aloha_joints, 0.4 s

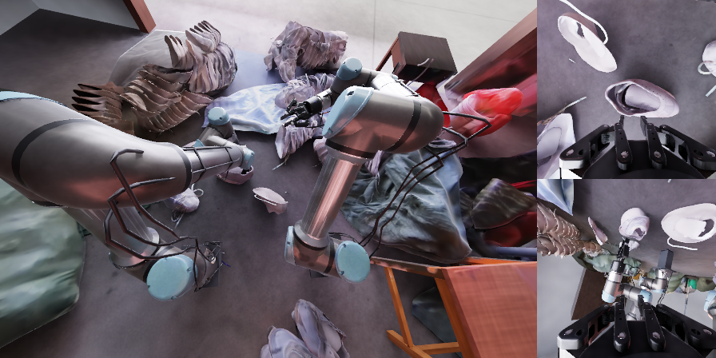R joints 71 -46 69 -32 -45 -187, 565 -124 392, -42 90 -11, -87 -44 -24, 30. L joints 62 -63 117 -145 -95 -31, 521 117 168, -1 -9 -100, -5 100 -9, 36. Camera 84 2 953, 35 -6 -93, -7 -100 3
[1.083, -1.100, 2.038, -2.535, -1.657, -0.533, 0.42, 1.236, -0.809, 1.210, -0.562, -0.778, -3.266, 0.34]

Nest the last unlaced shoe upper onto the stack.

[1.304, -0.869, 1.616, -2.030, -1.439, -1.070, 0.41, 1.236, -0.809, 1.210, -0.562, -0.778, -3.267, 0.34]
